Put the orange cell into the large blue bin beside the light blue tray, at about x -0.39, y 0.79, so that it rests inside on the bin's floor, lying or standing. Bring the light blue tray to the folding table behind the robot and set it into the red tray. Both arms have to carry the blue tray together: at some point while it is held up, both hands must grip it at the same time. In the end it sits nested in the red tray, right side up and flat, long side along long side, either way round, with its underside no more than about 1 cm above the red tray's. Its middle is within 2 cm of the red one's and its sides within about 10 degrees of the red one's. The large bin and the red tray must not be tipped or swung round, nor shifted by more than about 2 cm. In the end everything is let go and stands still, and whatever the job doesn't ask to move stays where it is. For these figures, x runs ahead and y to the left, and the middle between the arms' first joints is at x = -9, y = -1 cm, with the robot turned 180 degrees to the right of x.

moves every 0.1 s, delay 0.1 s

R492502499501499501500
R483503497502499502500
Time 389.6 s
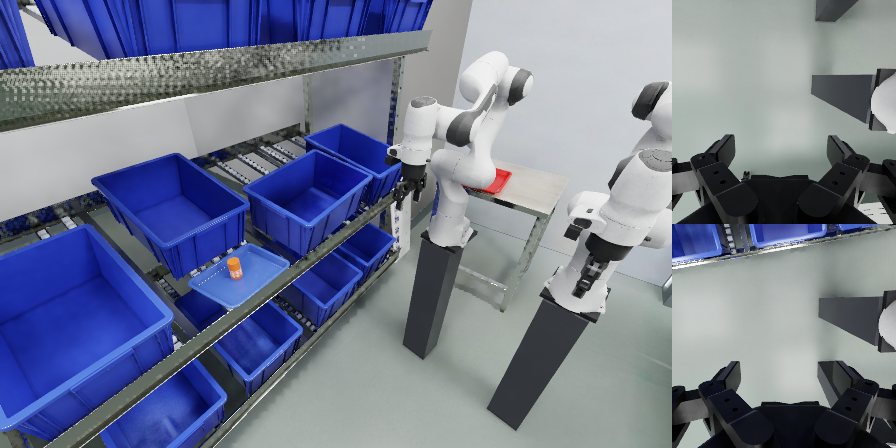C534 R563635475499600500575501566085e650552555 L651639383502600504572496569085e735551462

R464507495504497504500
R447511493506496506500
R427516491509495507500
R414521488511494508500
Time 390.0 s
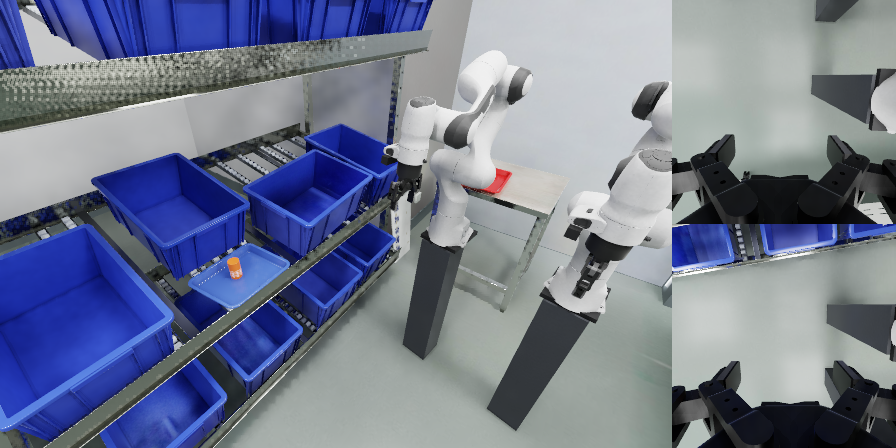C534 R553635473491600501573506568085e645549550 L651639383502600504572496569085e735551462

R406523486512493508500
R403525484512493508500
R402525484512493508500
R402524484512493508500
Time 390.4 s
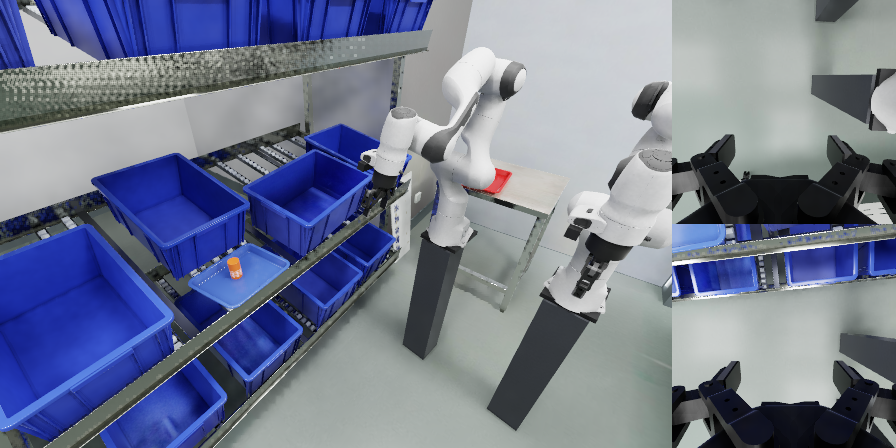C534 R528640469481598509568507573085e629545535 L651639383502600504572496569085e735551462

R403523485512493508500
R403522484511493509500
R403521484511493509500
R403521484511493510500
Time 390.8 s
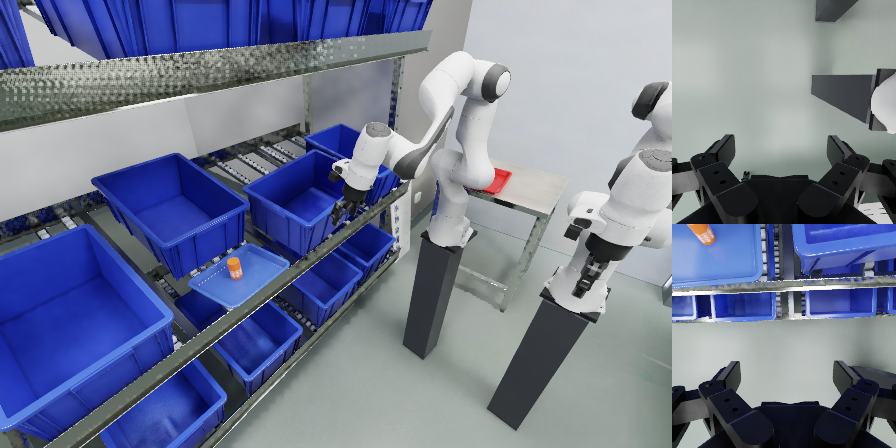C534 R502645465470594517563506577085e610546521 L651639383502600504572496569085e735551462

R402522484511493510500
R402522483511493511500
R402523484510493511500
R401524484510493511500
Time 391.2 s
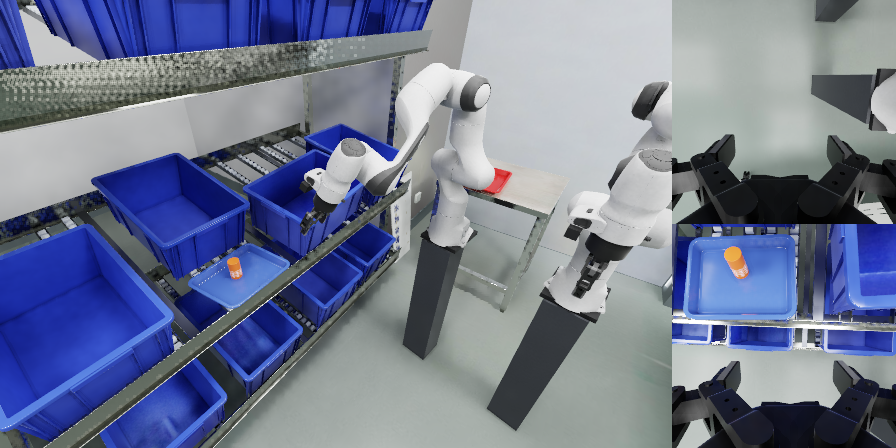C534 R476649462459588523557505582085e593553510 L651639383502600504572496569085e735551462

R402528490510494511500
R402532495510493511500
R405539503510493511500
R408545510510493511500
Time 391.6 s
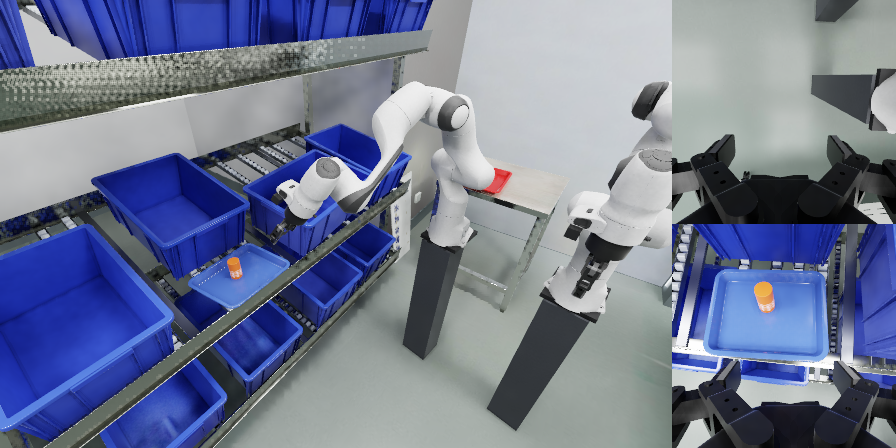C534 R451656460449582527552504585085e577565501 L651639383502600504572496569085e735551462

R418545514509493510500
R426543515509493509500
R441534512507494507500
R452525508506495506500
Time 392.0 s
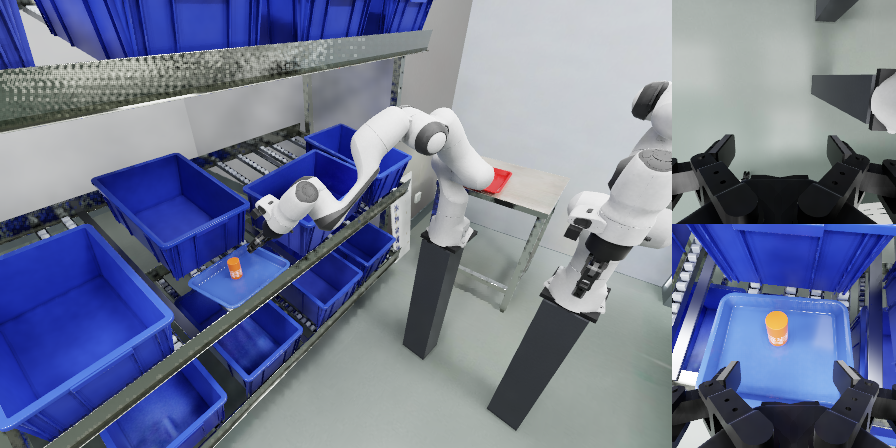C534 R431669466442575530548502588085e565579497 L651639383502600504572496569085e735551462

R467514503505496505500
R479506500504497504500
R487501498503497503500
R491500498502498502500
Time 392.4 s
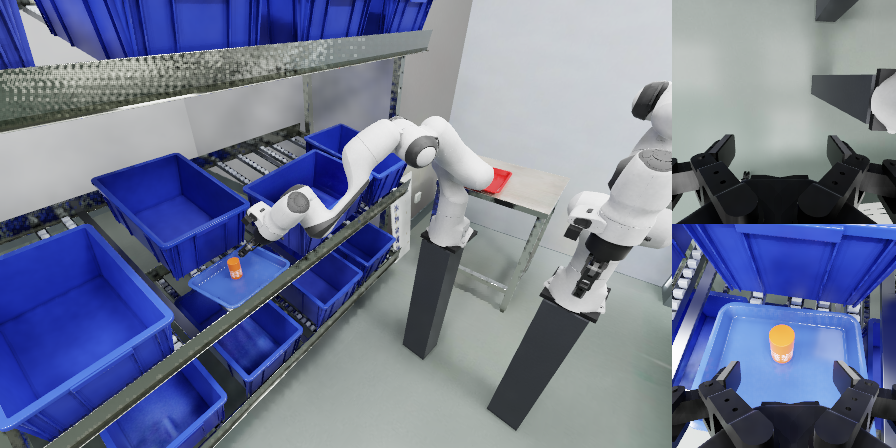C534 R425672467439573531546501589085e560586496 L651639383502600504572496569085e735551462

R493501499502498501500
R494503500502498501500
R494504501
R495504501
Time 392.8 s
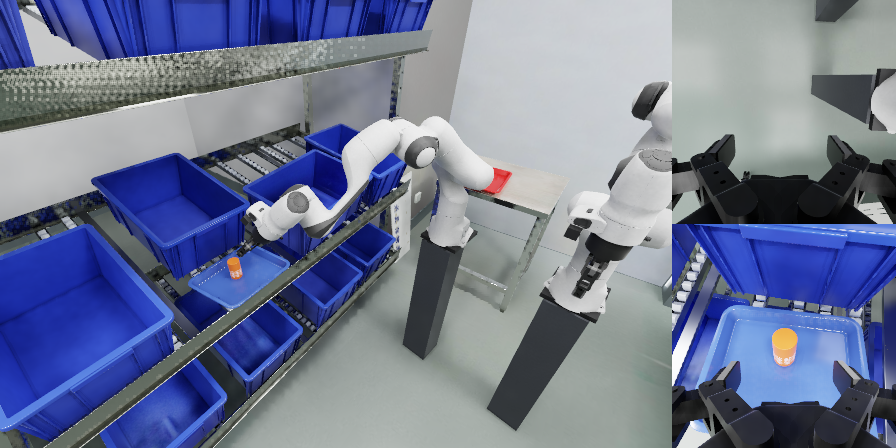C534 R424672467438572531545500589085e560587496 L651639383502600504572496569085e735551462

R496503501
R497501501
hold
hold
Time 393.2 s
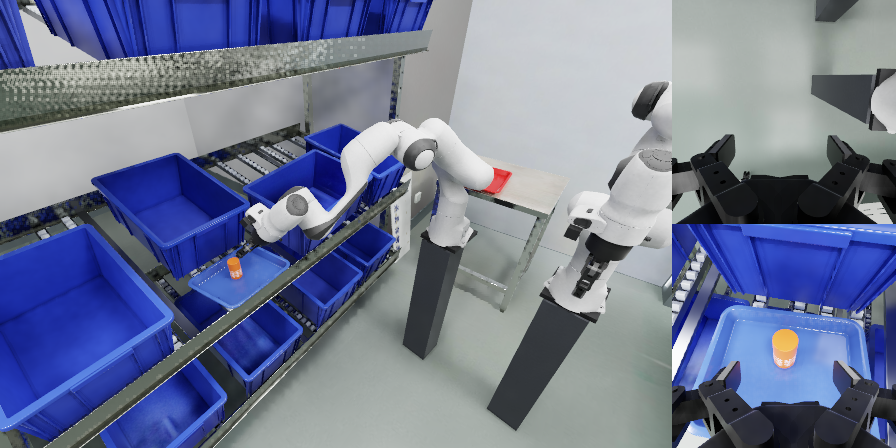C534 R422673467438571531545500589085e559588495 L651639383502600504572496569085e735551462

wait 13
R498506501
R495512503
R488525507501500501494
R480537510501500502494
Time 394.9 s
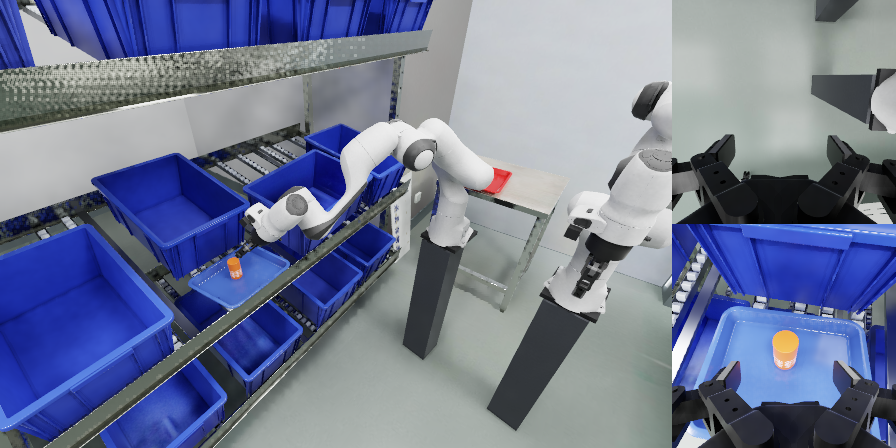C534 R422674468438572531545500589084e558590496 L651639383502600504572496569085e735551462

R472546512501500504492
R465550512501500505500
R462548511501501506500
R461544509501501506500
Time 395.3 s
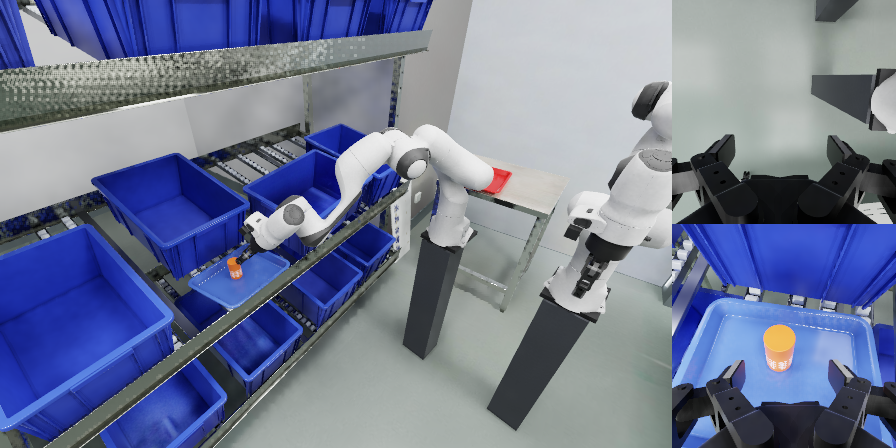C534 R416689473437571532545498590076e553601496 L651639383502600504572496569085e735551462

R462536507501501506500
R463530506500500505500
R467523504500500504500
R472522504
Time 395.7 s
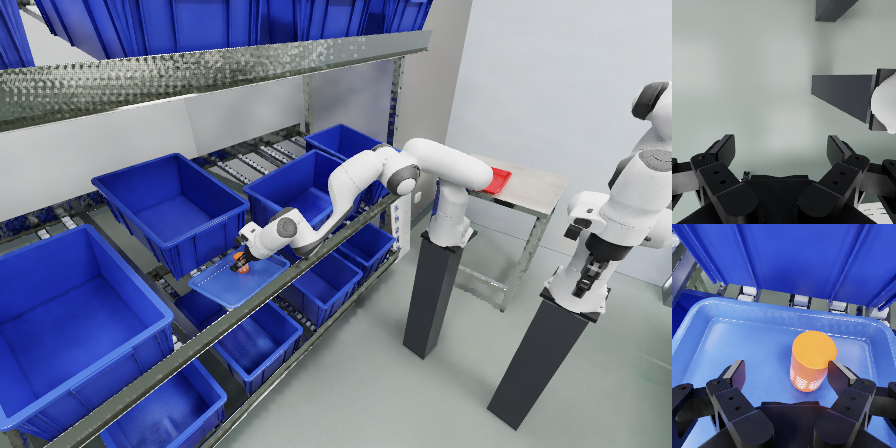C534 R408696476435568533544499590076e549614498 L651639383502600504572496569085e735551462

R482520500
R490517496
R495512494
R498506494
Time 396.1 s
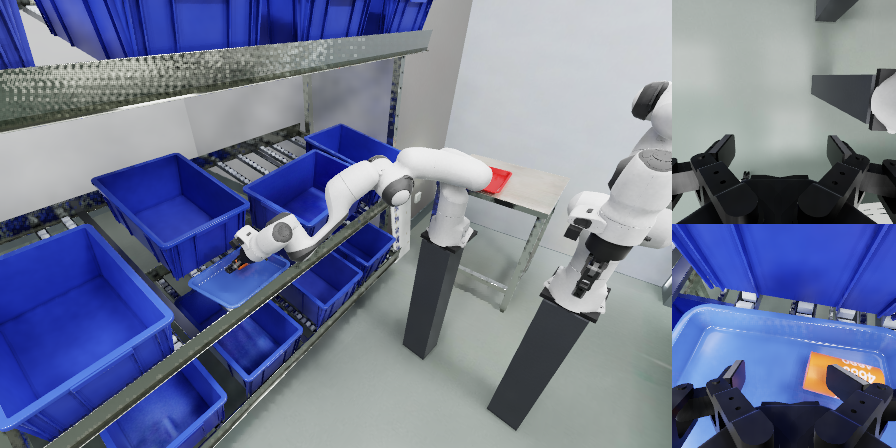C534 R404701478434567533544499590076e547624500 L651639383502600504572496569085e735551462

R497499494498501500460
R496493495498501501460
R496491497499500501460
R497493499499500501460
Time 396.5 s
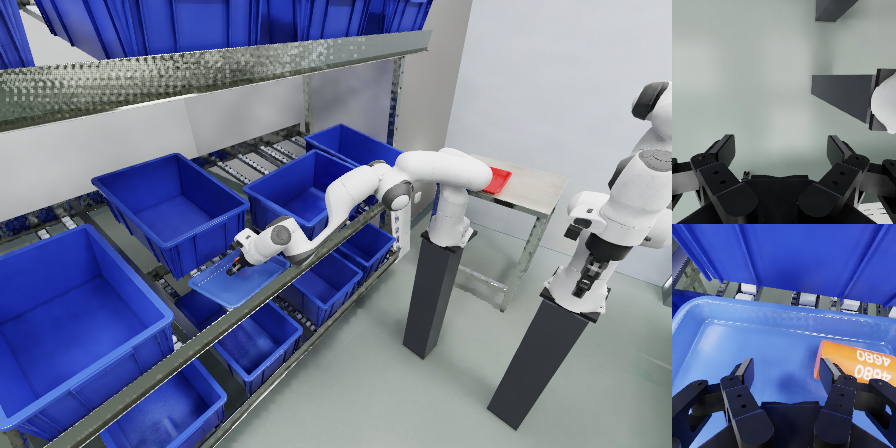C534 R404702477434568533545500589045e547628501 L651639383502600504572496569085e735551462

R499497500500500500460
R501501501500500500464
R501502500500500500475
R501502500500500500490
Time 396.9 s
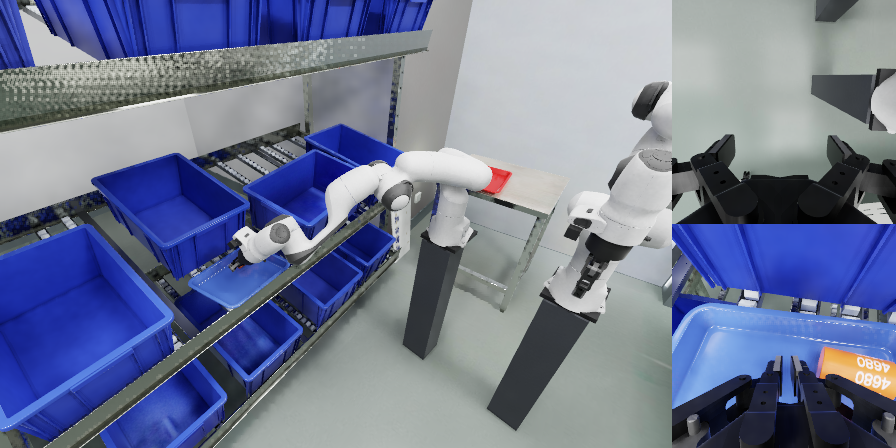C534 R403701477434568533545500589001e547628501 L651639383502600504572496569085e735551462

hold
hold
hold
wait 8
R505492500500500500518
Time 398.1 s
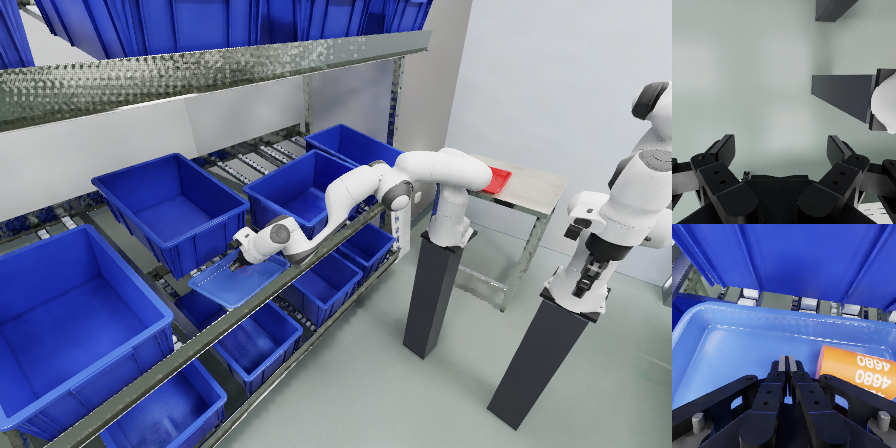C534 R404701477434568533545500589001e547627501 L651639383502600504572496569085e735551462

R509484501500500500518
R519474508500504499538
R528463517500509499526
R535465526501517498540
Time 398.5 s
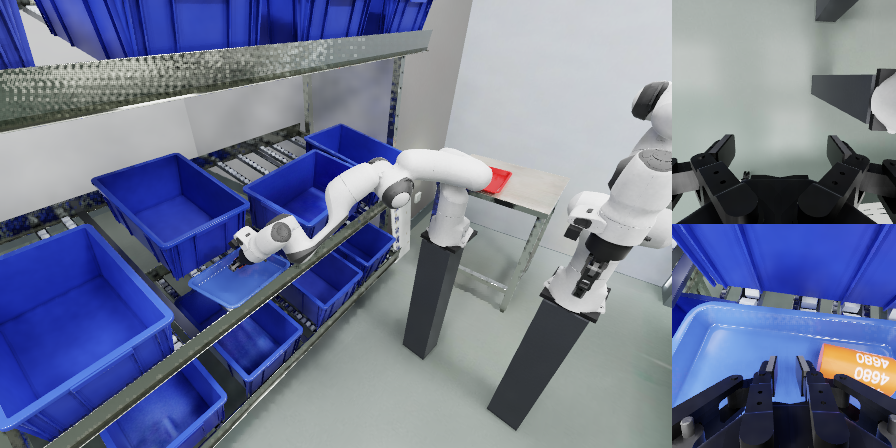C534 R405698477435569533547502588029e548621499 L651639383502600504572496569085e735551462

R540472533501522497532
R538482533502521496540
R533489529501518497537
R523494520501512498525
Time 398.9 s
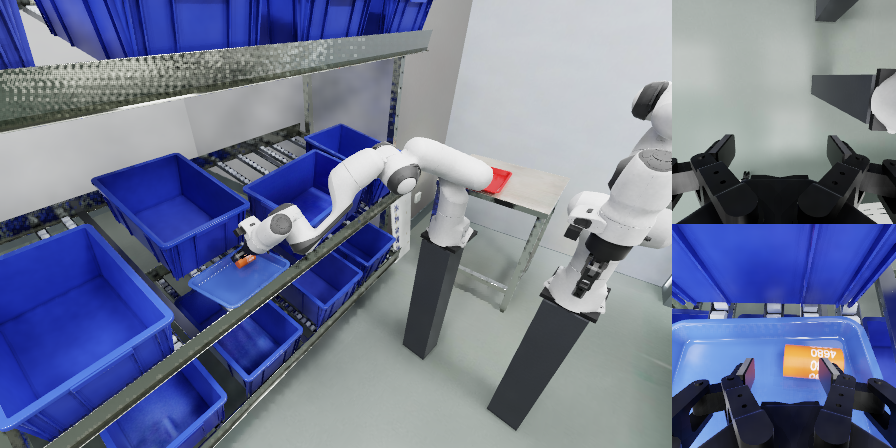C534 R414692484444570545564502577078e551608497 L651639383502600504572496569085e735551462

R516495514501508498512
R511495509501505499500
R508494506501503499500
R507493505501503499500
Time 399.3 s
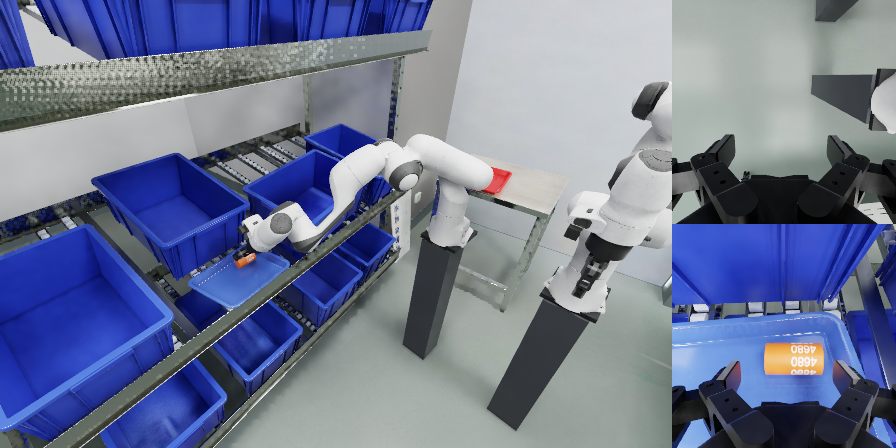C534 R416693486446571546566501575084e551606497 L651639383502600504572496569085e735551462

R507493505501503499500
R506493504
R505495502
R503497501
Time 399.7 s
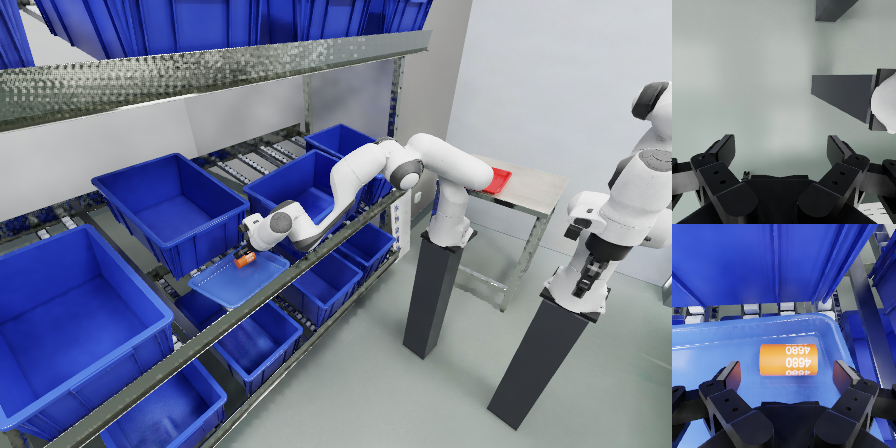C534 R417691487448570548568500574084e552605496 L651639383502600504572496569085e735551462

hold
hold
R499502500
R499502500
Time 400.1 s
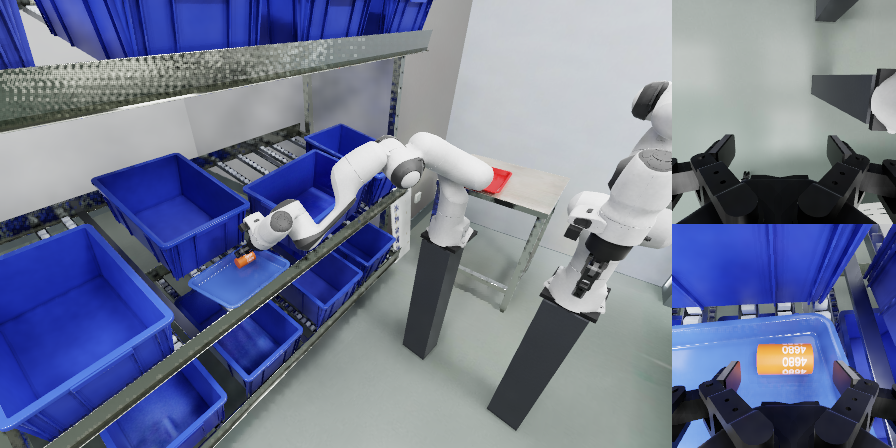C534 R418691487448571548568500573084e552604496 L651639383502600504572496569085e735551462

R498501499
R498501499
R498501499
R498501499
R498501499
R498501499
R498501499
R498501499
R498501499
R498501499
R498501499
R498501499
R494508502
R491516506
R485529511
R480538516
R478540516
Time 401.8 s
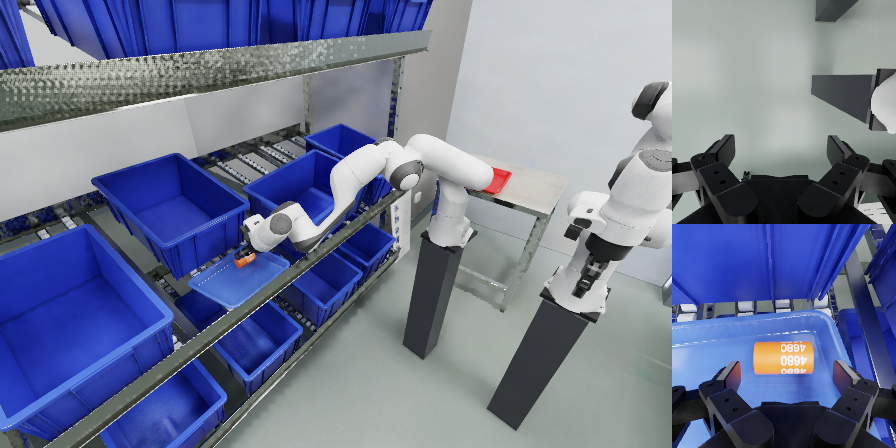C534 R416698490449571549569499572084e550610497 L651639383502600504572496569085e735551462

R477538514
R478532510
R480526507
R485516504
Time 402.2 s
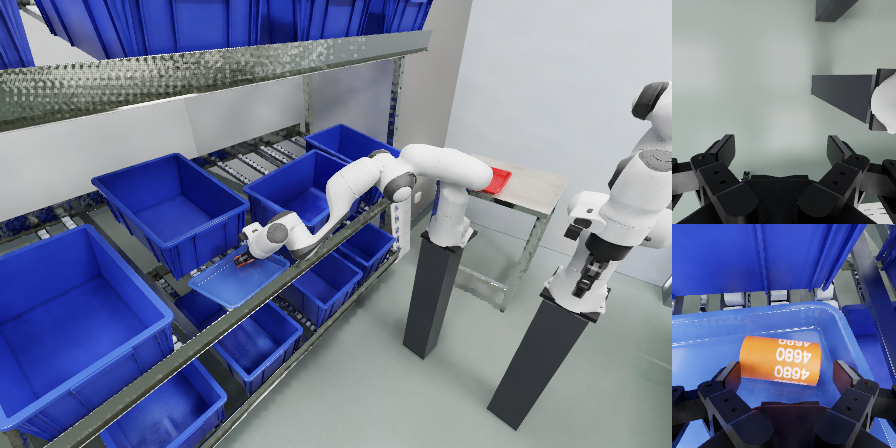C534 R413707494449570549569500572084e548620500 L651639383502600504572496569085e735551462

R489509503
R492503502
R494499501
R496497502
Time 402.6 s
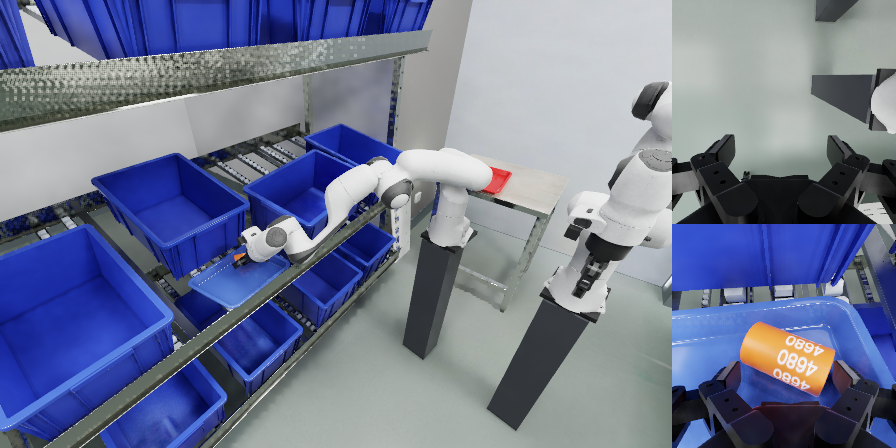C534 R411709494448570548569501573084e547625501 L651639383502600504572496569085e735551462

R497498503
R498500503500499499460
R499501502500500500460
R500502500500500500460
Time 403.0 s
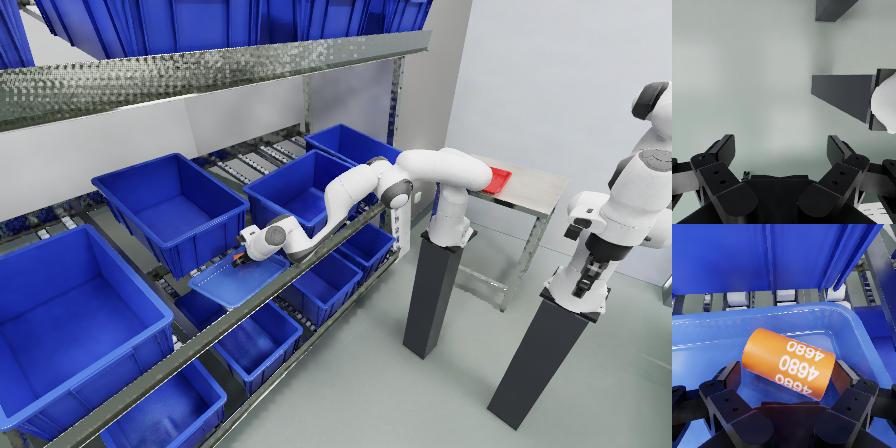C534 R410708494447570548568500573080e547626501 L651639383502600504572496569085e735551462

R501504500500500500460
R501502499500500500460
R501502499500500500460
R501502499
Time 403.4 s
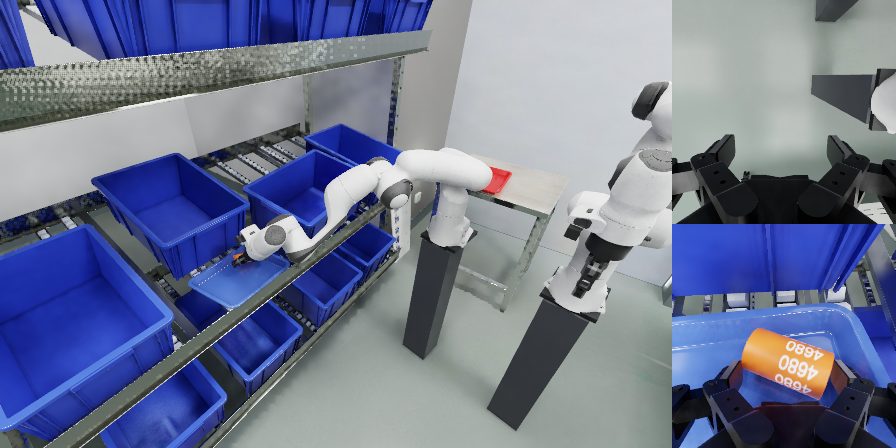C534 R410708495447570548568500573080e547626502 L651639383502600504572496569085e735551462

R501502499
R501502499
R501502499
R501502499
R501502499
R501502500
R501502500
R501502500
R501502500
R501502500
R501502500
R501502500500500500514
R501502500
R501502500
R501502500
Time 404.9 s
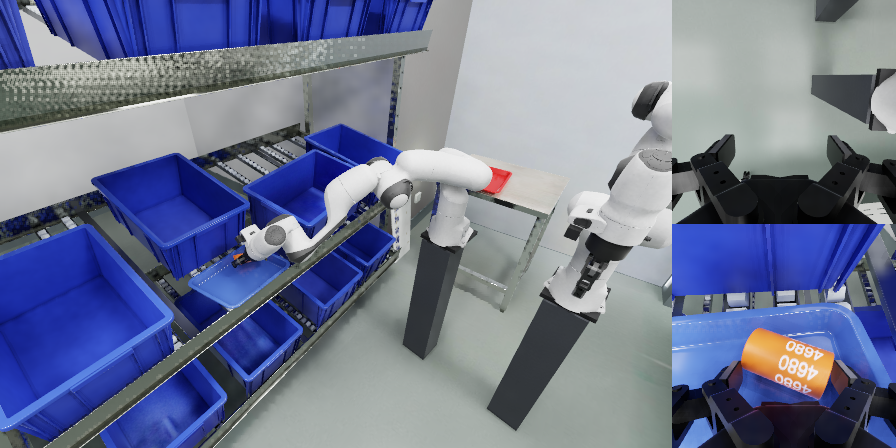C534 R410710494448571548568500573084e547626502 L651639383502600504572496569085e735551462

R499497501
R496492502
R495489502
R496490502
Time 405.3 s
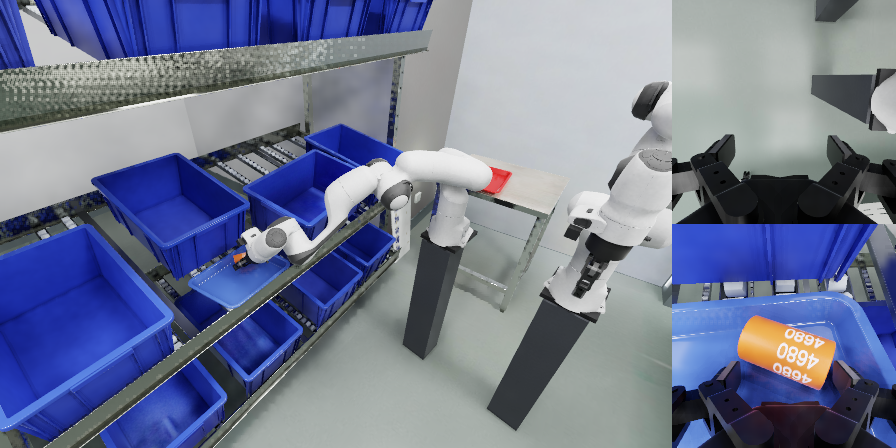C534 R410711494448571548568500574084e547627502 L651639383502600504572496569085e735551462

R498493503
R500496502
R501498502
R504490498
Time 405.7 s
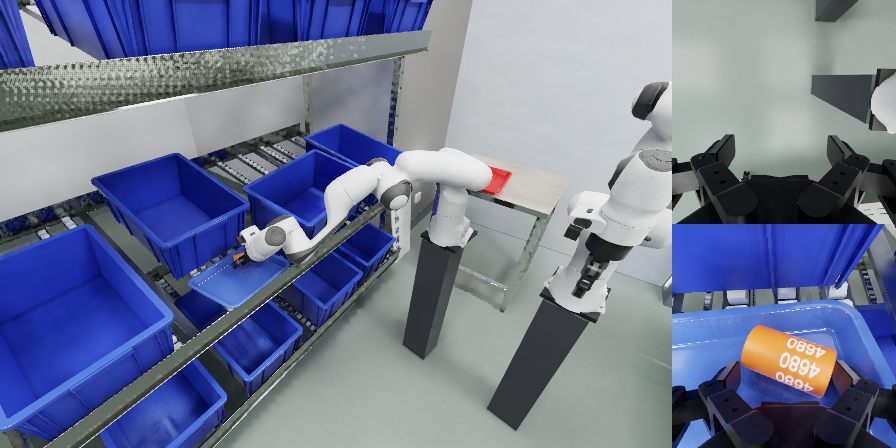C534 R410709494447570548568501573084e547626502 L651639383502600504572496569085e735551462

R507483495
R512471491501498499500
R518461487501497497500
R519467490503489493500
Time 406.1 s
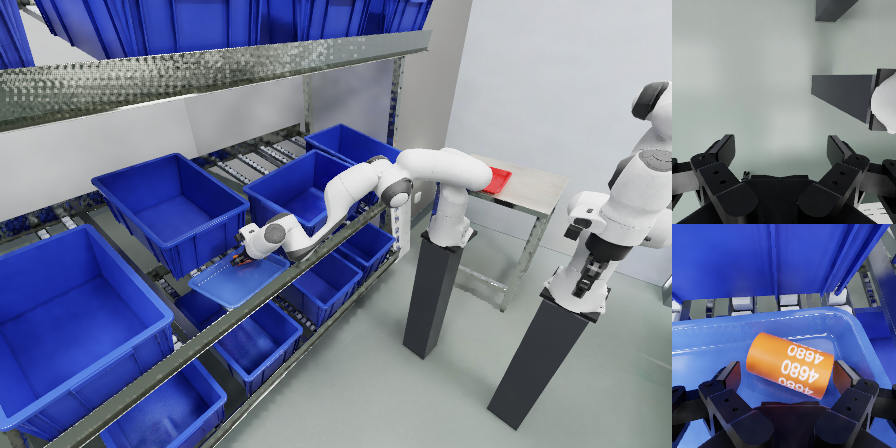C534 R410703492447570547567501574084e547621501 L651639383502600504572496569085e735551462

R518476494505482488500
R517488499506476485500
R515497501506473483500
R513501502505471482500
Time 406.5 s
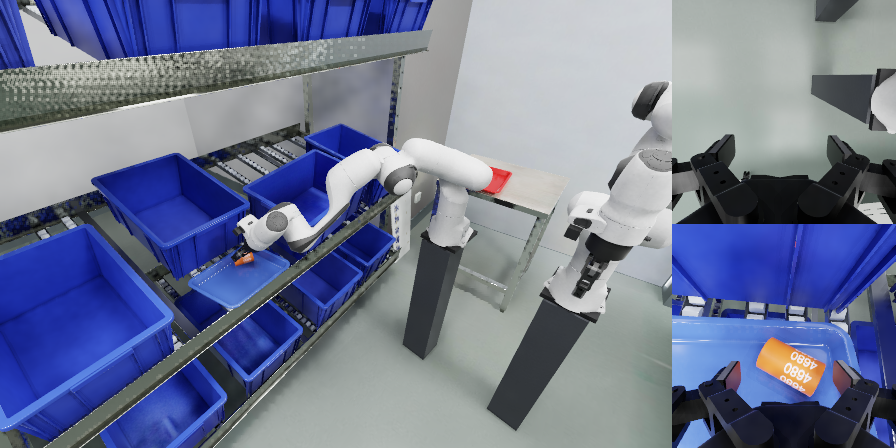C534 R412696491446573542552490585084e548610502 L651639383502600504572496569085e735551462

R511500501505471482500
R510498500504470483500
R510497498504470483500
R510496497504470483500
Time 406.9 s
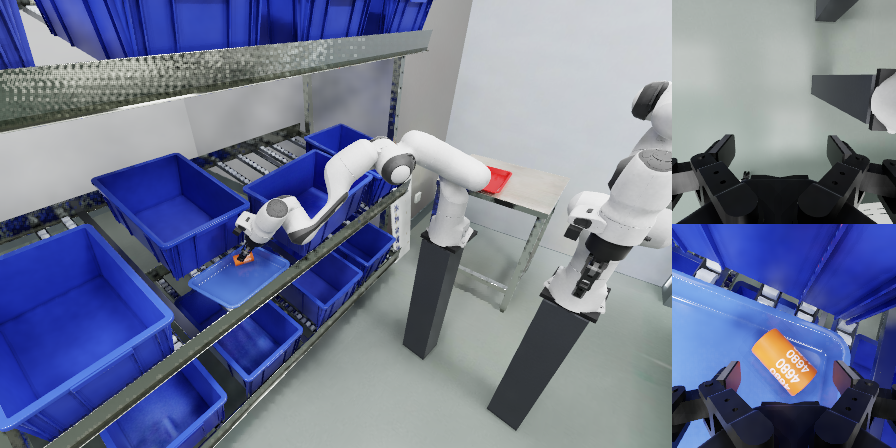C534 R412695493449580531523478595084e548605508 L651639383502600504572496569085e735551462

R511497496504471483500
R511497495504472483500
R512498496504472482500
R512499495504474483500
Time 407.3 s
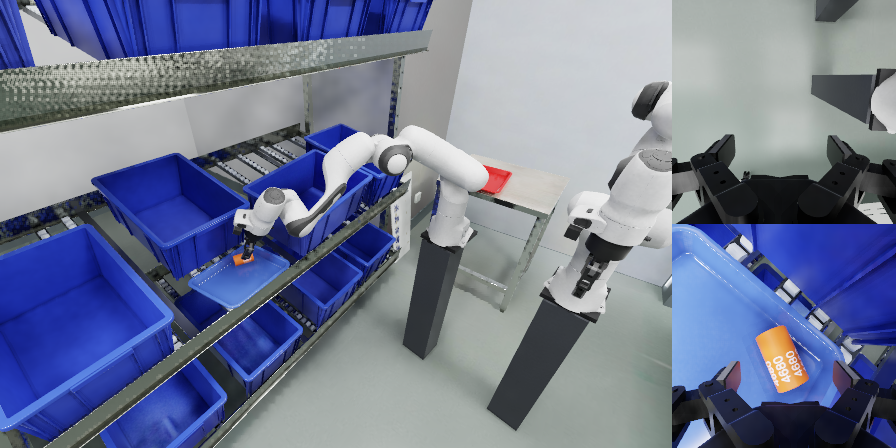C534 R413694493454586522490470595084e547603514 L651639383502600504572496569085e735551462

R510498495503476484500
R508498495502481487500
R506499495501485489500
R505501495499490492500
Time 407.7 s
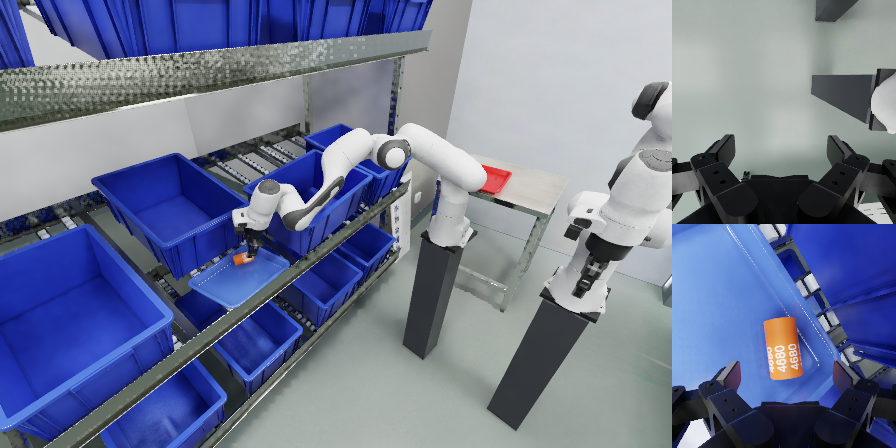C534 R414692493460590518467468589084e546602517 L651639383502600504572496569085e735551462

R504503494498494494500
R503505494498497496500
R503506494498498496500
R503506494497499497500
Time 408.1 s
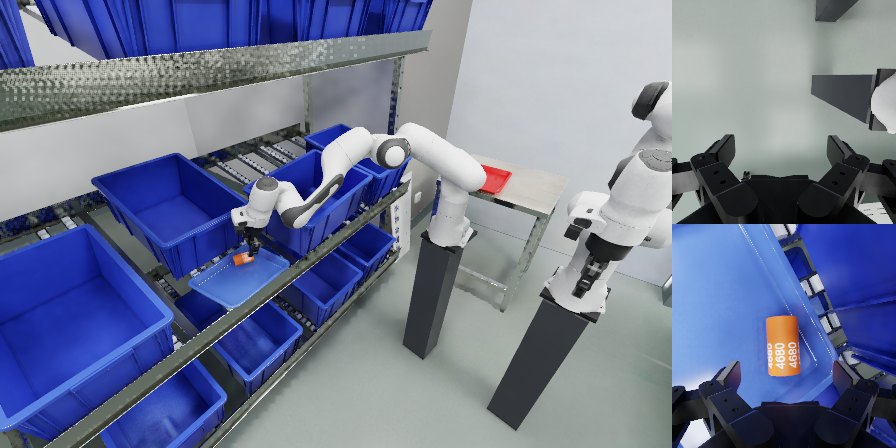C534 R415691493462591517462468587084e546602518 L651639383502600504572496569085e735551462

R503505494497499497500
R501505495498499498500
R500504497
R499503499
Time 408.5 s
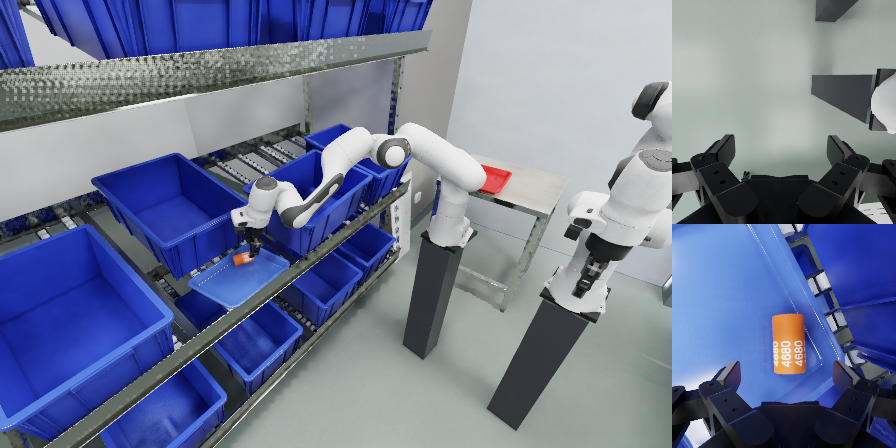C534 R416692492464592515461470587084e546603518 L651639383502600504572496569085e735551462

R498503499
R499501500
hold
hold
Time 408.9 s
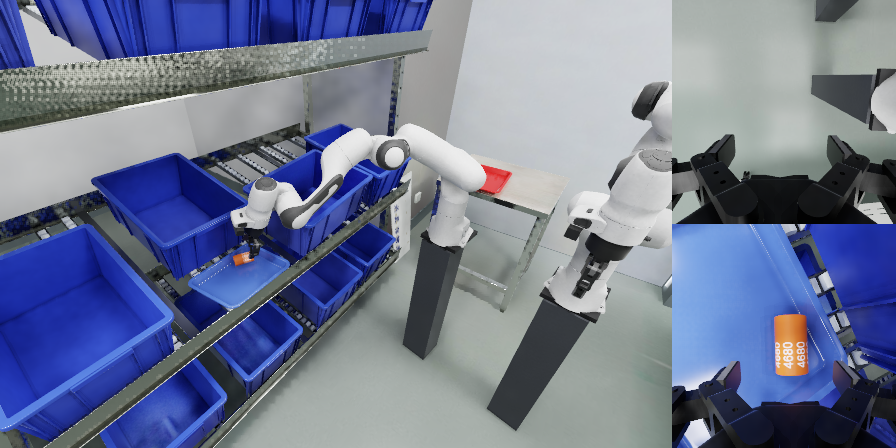C534 R415693492464592515461471587084e546604518 L651639383502600504572496569085e735551462

hold
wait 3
R496507503500499499488
R491515505501499499488
R486524508501498499479
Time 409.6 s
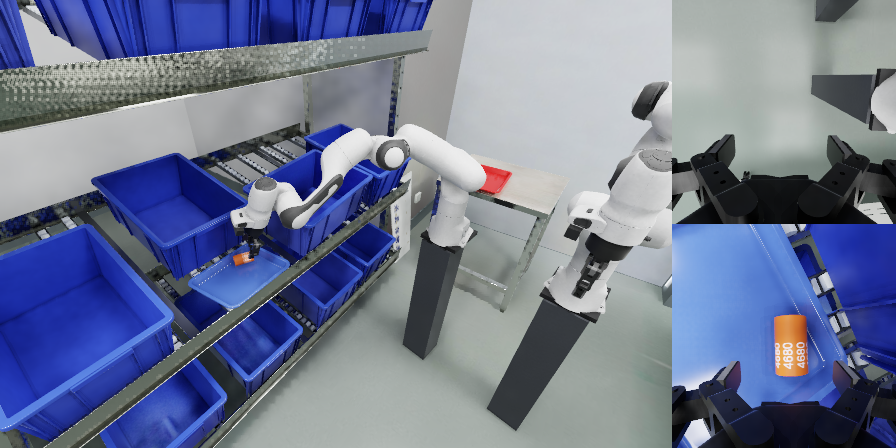C534 R415693492465592515460471587073e545606518 L651639383502600504572496569085e735551462

R482531508500498500490
R482532507500499501491
R483529505
R485524503
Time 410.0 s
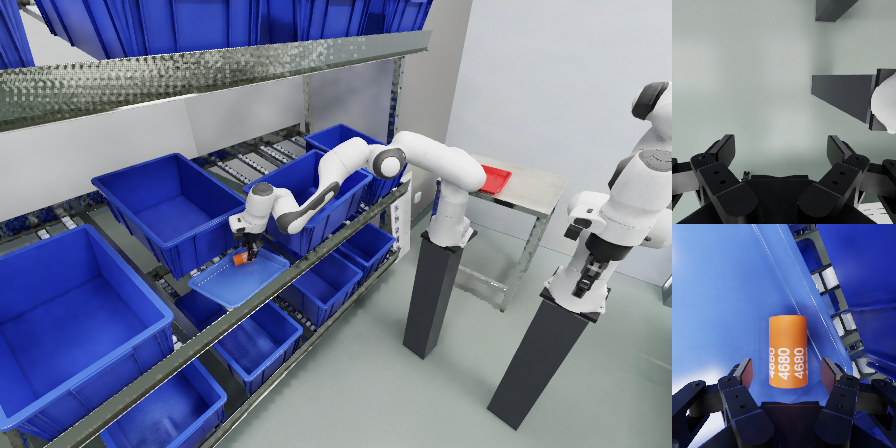C534 R412702495465593514459471586063e544615518 L651639383502600504572496569085e735551462

R487519501
R490511497
R493505495
R495501493
